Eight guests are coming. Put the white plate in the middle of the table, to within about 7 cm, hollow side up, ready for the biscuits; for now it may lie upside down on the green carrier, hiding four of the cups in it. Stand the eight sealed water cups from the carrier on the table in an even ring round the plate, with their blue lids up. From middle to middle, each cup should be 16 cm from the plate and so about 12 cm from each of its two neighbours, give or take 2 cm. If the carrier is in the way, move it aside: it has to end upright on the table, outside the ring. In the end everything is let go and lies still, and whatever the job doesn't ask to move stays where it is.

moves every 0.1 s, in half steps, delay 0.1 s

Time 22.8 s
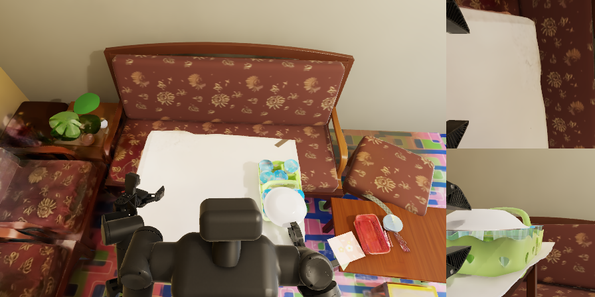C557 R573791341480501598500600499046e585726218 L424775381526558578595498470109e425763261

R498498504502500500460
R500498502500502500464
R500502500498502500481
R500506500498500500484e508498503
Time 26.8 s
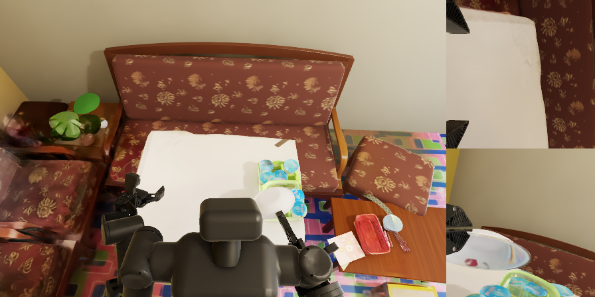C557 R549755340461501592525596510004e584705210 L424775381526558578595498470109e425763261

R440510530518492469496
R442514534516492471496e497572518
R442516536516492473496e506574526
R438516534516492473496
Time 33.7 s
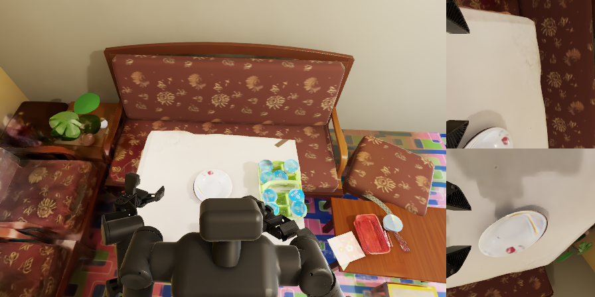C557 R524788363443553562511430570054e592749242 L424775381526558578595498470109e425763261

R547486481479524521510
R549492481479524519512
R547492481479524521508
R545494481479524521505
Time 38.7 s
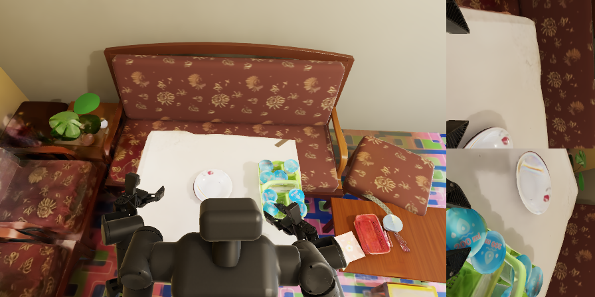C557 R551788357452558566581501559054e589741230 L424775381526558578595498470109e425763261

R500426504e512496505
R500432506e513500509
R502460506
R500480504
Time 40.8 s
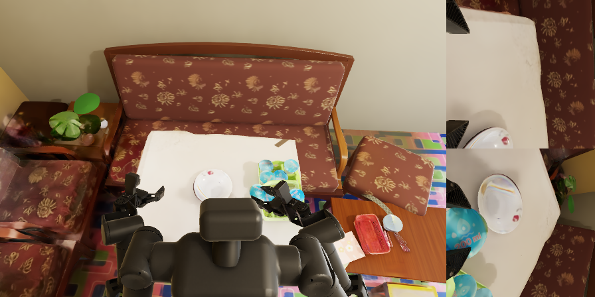C557 R532769369441557558570501571054e598754262 L424775381526558578595498470109e425763261

R438504540500488498490
R438504540500488500490
R434500538502488500490
R436504538502488500490
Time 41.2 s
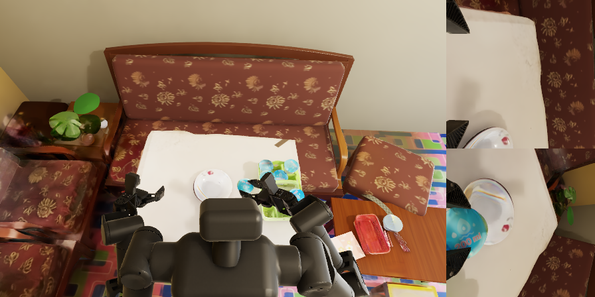C557 R519770376437558552564501577054e598757279 L424775381526558578595498470109e425763261

R434504538502488500490
R436504538502490500490
R434502534500494500490
R434504534500496500490e468504566
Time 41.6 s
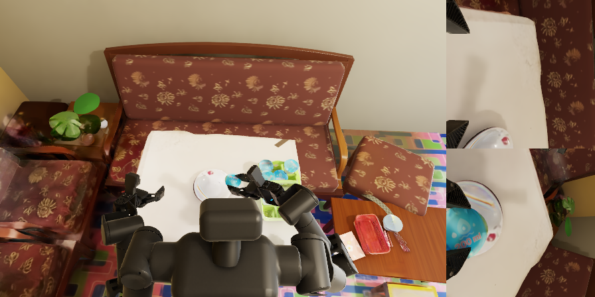C557 R506771382433557548559501581054e593759293 L424775381526558578595498470109e425763261

R432504532e468502562
R434506534
R432504530500496500490
R434504530
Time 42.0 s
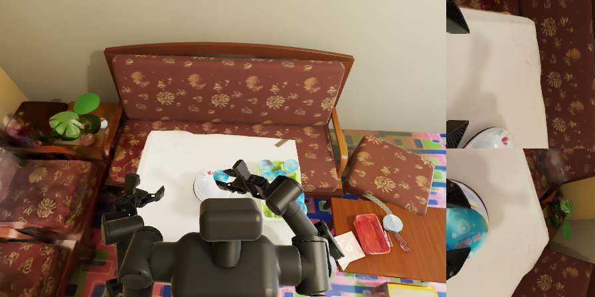C557 R493773388432557546557501582054e585760303 L424775381526558578595498470109e425763261

R436504530
R434506528
R432506528
R434506528502498498490e461488545
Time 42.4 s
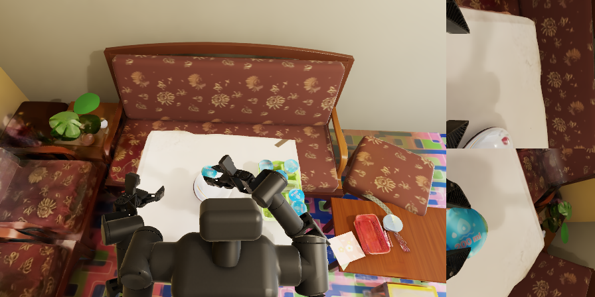C557 R480774394432557546557501582054e575760312 L424775381526558578595498470109e425763261

R433504526e467484546
R436504528
R434504528500498500490
R436506528
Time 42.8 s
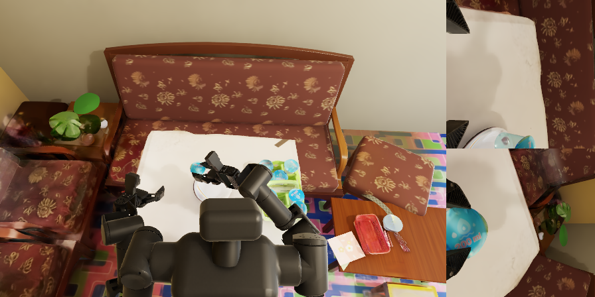C557 R466775399432557546556501583054e567757319 L424775381526558578595498470109e425763261

R440512528502498500490
R439518524e470478536
R445530521500498498490e478476533
R457538521
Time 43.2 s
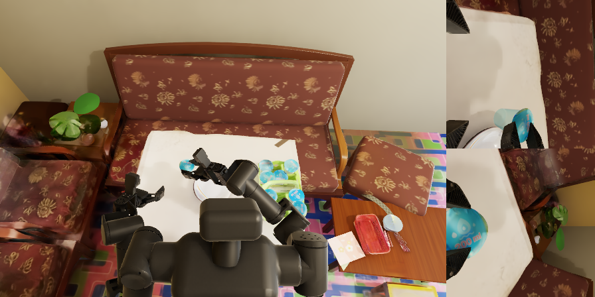C557 R454779404431556545555501584054e560755324 L424775381526558578595498470109e425763261

R475526514
R486530505
R492532506502498500490e511490511
R494538502e515488515
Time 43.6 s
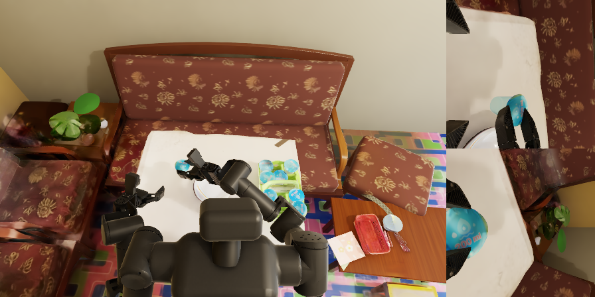C557 R449785405430556544554501584054e558753326 L424775381526558578595498470109e425763261

R502530506
R500520506
R500518502
R502518502
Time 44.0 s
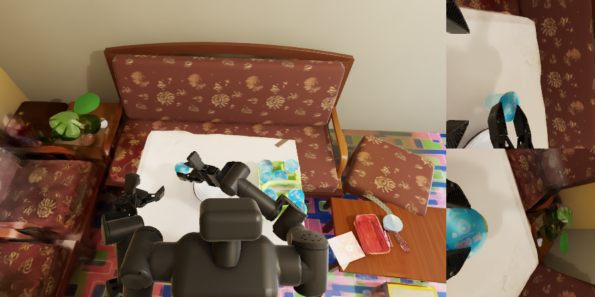C557 R449790406431556545554500584054e560752328 L424775381526558578595498470109e425763261

R502516500e511488513
R502518500e513486515
R506516506
R502512504
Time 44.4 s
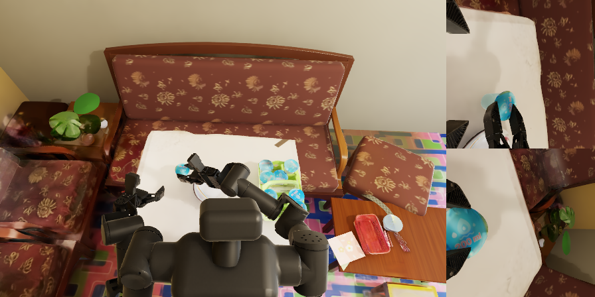C557 R449793406430556544554501584054e561751329 L424775381526558578595498470109e425763261

R502508502500500498517
R502504502500500498517
R502502502500500498513
R502504502500500498505
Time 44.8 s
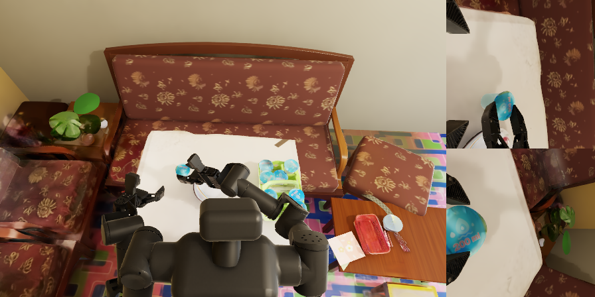C557 R449793406430557544554500584068e561751329 L424775381526558578595498470109e425763261

R502504502
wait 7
R510460493
R521422487500504500500
R539420490502508502500
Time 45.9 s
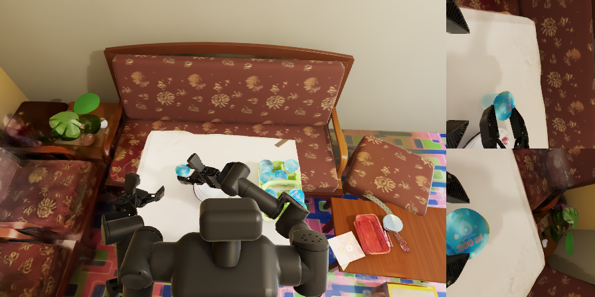C557 R451787404432558544555500584069e563751329 L424775381526558578595498470109e425763261

R553448483502508502500
R539482486
R541492481e545500487
R557496474500504502500e561502480
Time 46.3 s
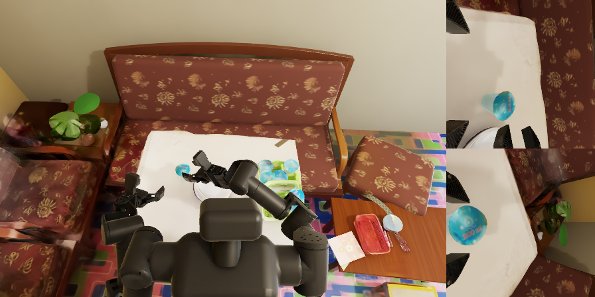C557 R460780401433557547557500582069e570752326 L424775381526558578595498470109e425763261

R573498475500506500500
R568498470498506500500
R568494474500506500500
R568494472500506500500
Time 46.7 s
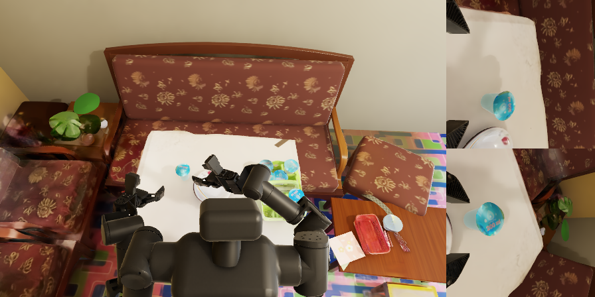C557 R473779396435557550560500580069e582752321 L424775381526558578595498470109e425763261

R570496472
R570496472500506500500
R570496472500506502500e551500447
R568496472500506502500
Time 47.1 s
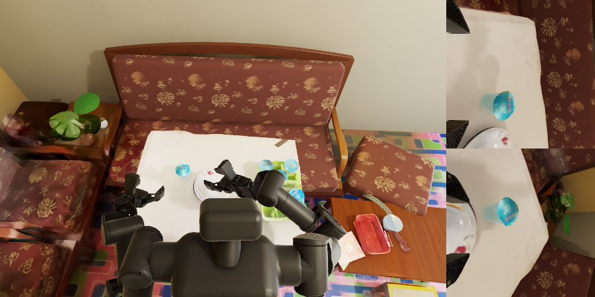C557 R487777390436557552563500578069e593751312 L424775381526558578595498470109e425763261

R568498472
R568496472498506500500
R568496472498506500500
R568496472500506500500
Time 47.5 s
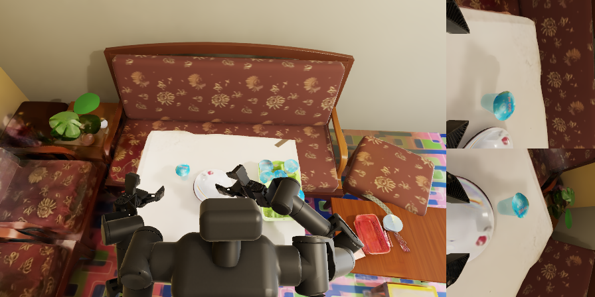C557 R501776385438557554566500575069e604748302 L424775381526558578595498470109e425763261

R570498470
R570500468500506500500
R570502470500508498500e548462435
R568504468498506498500e544456435
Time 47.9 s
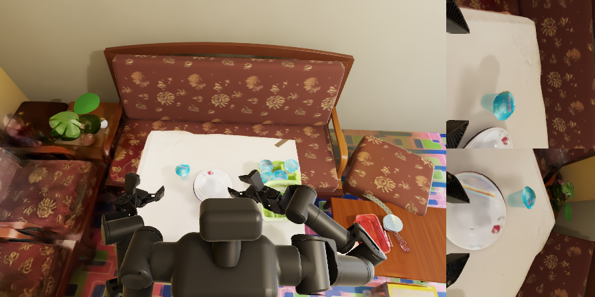C557 R515775379440557557569500573069e616739290 L424775381526558578595498470109e425763261

R568502470
R570506470498506500500
R568510466498506498500
R566512464
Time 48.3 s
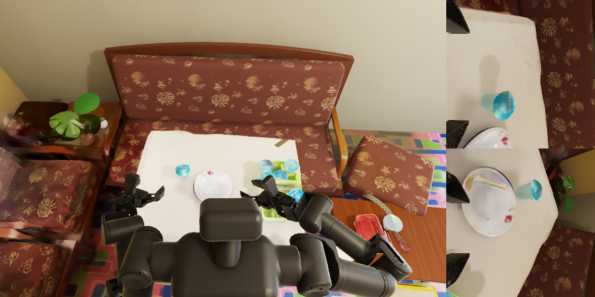C557 R528775375442556559572500570069e625727279 L424775381526558578595498470109e425763261

R566512464496504498500
R568516464496506498500e507454425
R566518462e486492405
R568516466498506500500
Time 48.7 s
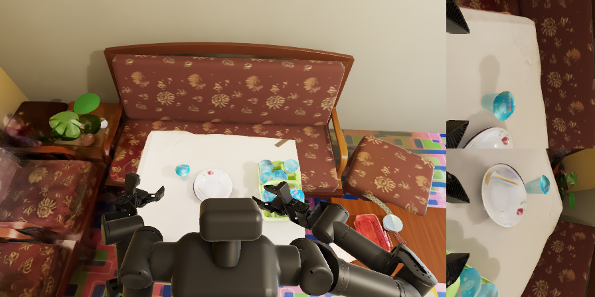C557 R541776369443556560572500569069e628715266 L424775381526558578595498470109e425763261

R568516470498508500500
R566514470498508500500
R566512472498506500500
R566514472498506500500
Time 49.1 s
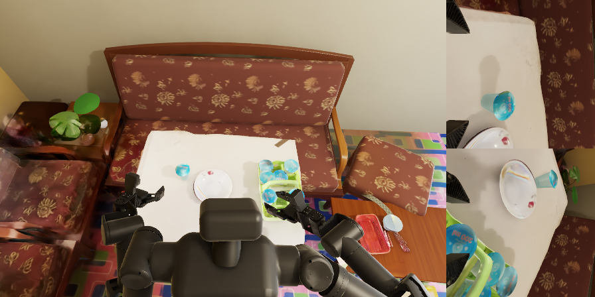C557 R554778363445557561575500566069e622715249 L424775381526558578595498470109e425763261

R568514474500508500500
R566514472500506500500
R566514472498506498500
R567512474498506498500
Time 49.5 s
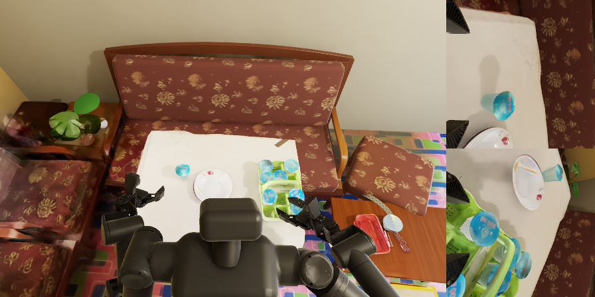C557 R567781358447557563577500564069e617712238 L424775381526558578595498470109e425763261

R563512476500506500500
R563512476500506500500
R539508484
R533506488500504498500
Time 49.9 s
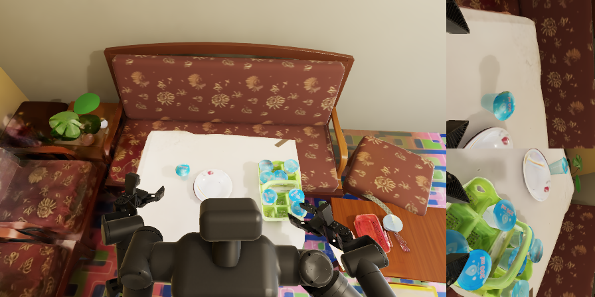C557 R578783353449557565579501561069e613710232 L424775381526558578595498470109e425763261

R533504486
R537508484e483502483
R525504490500504500500e487504489
R520500497
